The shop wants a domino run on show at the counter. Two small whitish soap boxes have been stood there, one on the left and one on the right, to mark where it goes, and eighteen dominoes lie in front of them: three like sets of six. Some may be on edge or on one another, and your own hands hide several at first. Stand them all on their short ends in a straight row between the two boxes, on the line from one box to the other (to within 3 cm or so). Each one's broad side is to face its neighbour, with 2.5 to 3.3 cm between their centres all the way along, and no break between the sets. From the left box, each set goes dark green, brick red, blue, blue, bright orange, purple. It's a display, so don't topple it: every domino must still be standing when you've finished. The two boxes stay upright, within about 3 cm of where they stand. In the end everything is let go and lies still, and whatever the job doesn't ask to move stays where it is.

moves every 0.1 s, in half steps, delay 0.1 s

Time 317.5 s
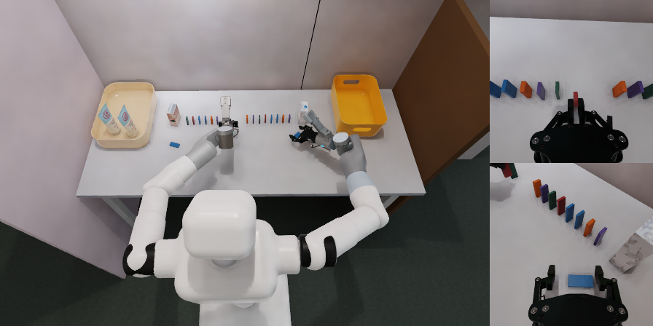C560 R560787453443552563572494569060e600735333 L481785468500560580600498501006e425741359

R507508502493500504500 L500506511
R511508503491500503500 L498510513500500503495
R506502503 L498504510
R507504502 L500502508
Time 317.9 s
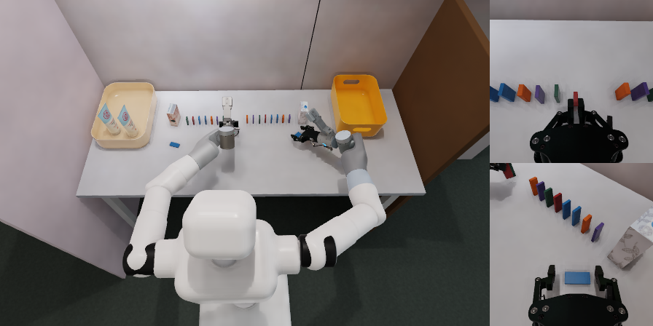C560 R561788453442554561572499569060e598735335 L481786471499559581600500501006e427741359

R508508500497502500500 L498506510
R508510500 L498506510
R503504500 L500502506
L500500503
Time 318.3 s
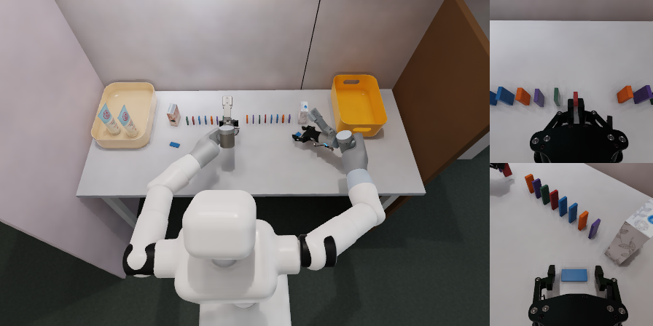C560 R563789453443555561573499568060e598735335 L481787472499559581600500501006e429740360

hold
hold
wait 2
R499512501 L500506506
R496524504499498501500 L500514511
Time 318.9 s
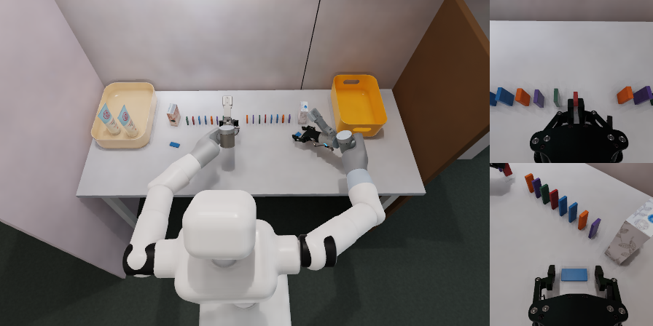C560 R563790454443554561573499569060e597735336 L481787473499559581600500501006e430740360

R493530504 L498516513
R494528506 L498514510
R496520501 L498510507
R497514500 L500508506
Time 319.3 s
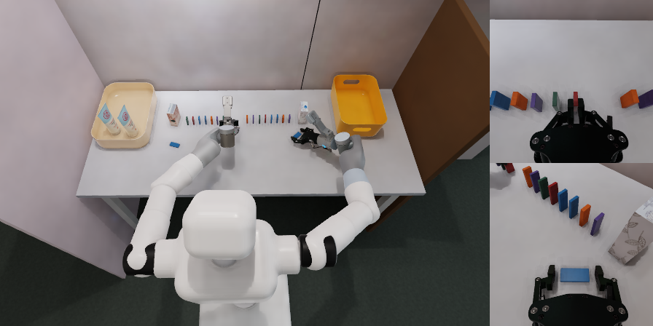C560 R562795454442554560572500569060e595737338 L481790475499559581600500501006e432739360

R500508500500500500460 L500504503501500501514
R500506500500500500460 L499502501500500500514
R500504500500500500460 L500502500500500500510
R499502499500500500460
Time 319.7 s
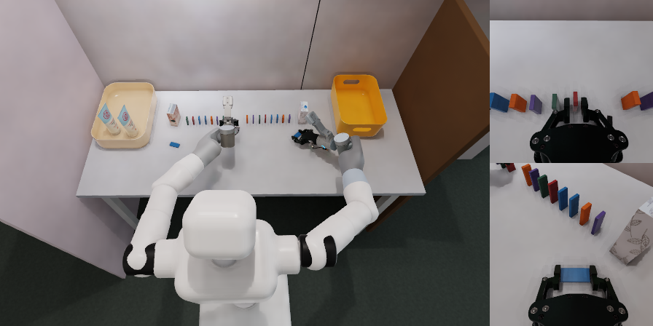C560 R562796455442554561572500569043e595737338 L481791476499559581600500501018e432739360

R500490497500500500460 L500494489
R500478497500500500460 L501488477
R489462491504496499490 L504480460499502499500
R475450485509492497490 L504476449
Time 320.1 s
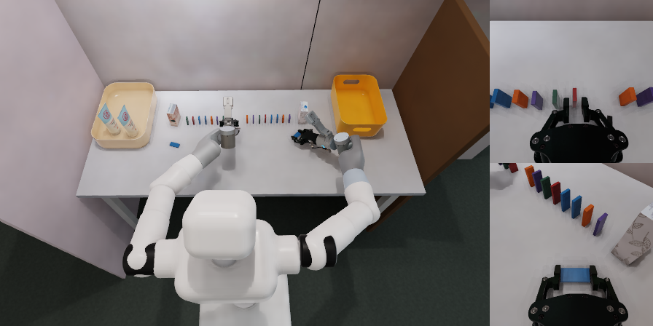C560 R560792453441554560571499571043e596736337 L481788471499559581600501501018e428741359

R462454478514482495490 L514480442499510493508
R457464472520476492490 L523486440499516490508
R453472468523474489490 L520492440499520487506
R450480465523472489490 L524492438498526483500
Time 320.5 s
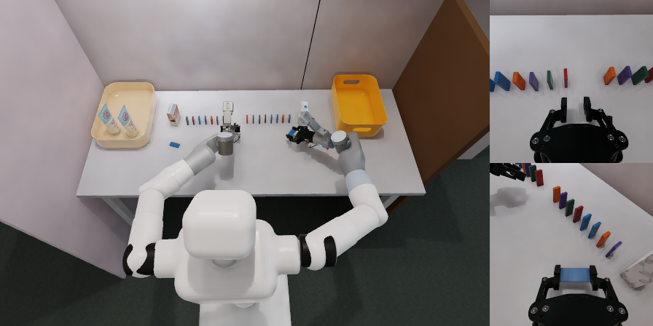C560 R550784448435550557558484580043e600734333 L486784459511559580599494490026e416744356

R448482466523470489490 L520492440496530482500
R448482466523470489490 L521490441498532480500
R447482465523470489490 L521492441498532480500
R447482465523470489490 L523494440495532480500
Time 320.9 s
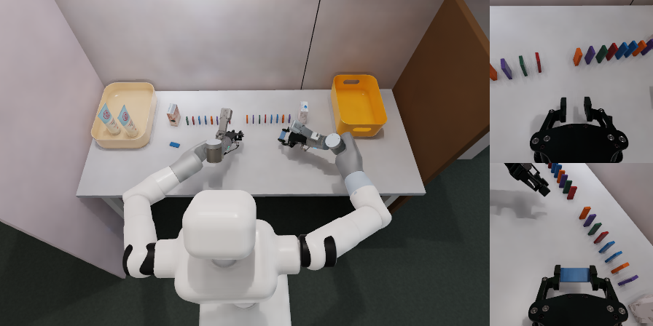C560 R539780442426546550537465586043e601734332 L492782447538556573592479467026e403746351

R448482466523472489490 L521492441495532480500
R447482468523472489490 L521490444498532480500
R447482468523470489490 L520492451498532480500
R447482468524470491490 L517494457496532482500
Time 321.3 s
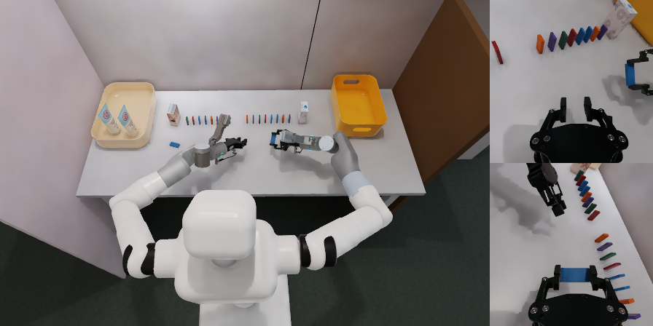C560 R528776435420544541514448584043e601733332 L499779435564549559577465446026e395745347

R453486473523470492490 L511498468496532482500
R461490479521470491490 L503500480496532482500
R472492485523472489490 L502500487498530483500
R478492488524472491490 L503500489498530483500
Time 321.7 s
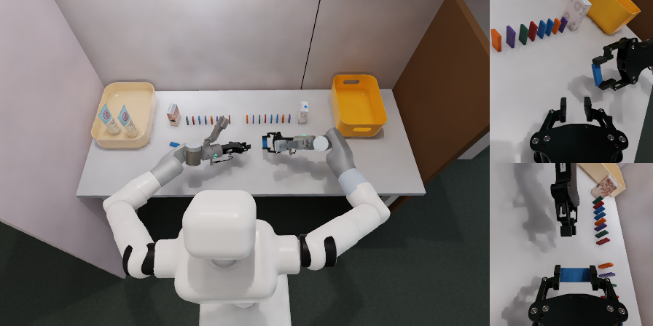C560 R520774429416544530492434575043e599733335 L502778428583539538554453430026e392744346

R480494491524472491490e480508519 L507498487496530482500
R479494492523472489490 L510496488496530482500
R478490494523472492490 L512496489498526483500
R480490494521474493490 L513496493498522486500
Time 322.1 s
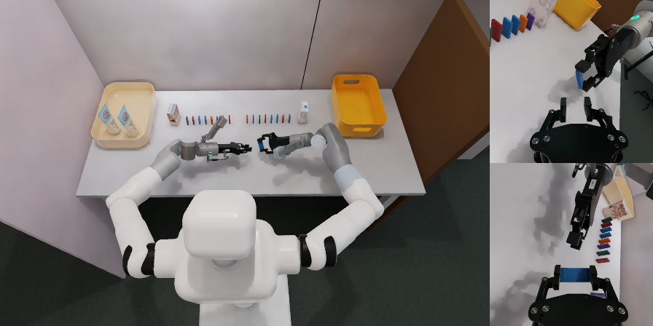C560 R516774426414547519471424558043e596734339 L505776424595527517529446421026e396743349

R489492497513486496490 L509498497499512493500
R489496497506494497490 L510498504500504497500
R487498493506494497490 L510494502500506497500
R483496491507492499490 L514492500499506496500
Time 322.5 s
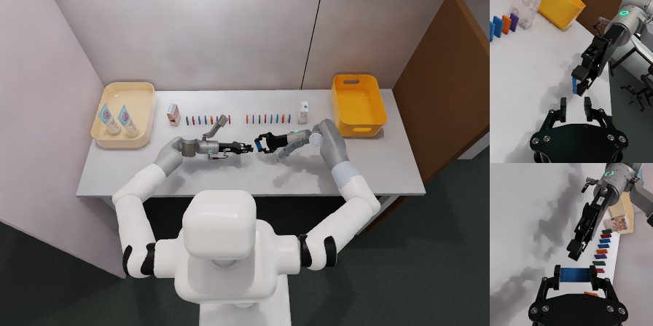C560 R514773425414548515464421550043e594734341 L507775424597523509521444420026e400743352

R490498496503496500490 L508496503
R490498496 L507496504
R489500494 L508494506
R489500494500498500490 L510492504
